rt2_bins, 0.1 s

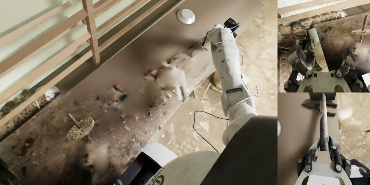R 243 -818 62, -4 -66 -75, -100 6 0, 27. L 363 337 165, 81 -23 -54, -27 -96 1, 120. Camera 244 33 856, 14 -34 -93, -72 -67 14

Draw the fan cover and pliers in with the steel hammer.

0 130 140 128 128 128 125 255 128 128 128 128 128 128 0
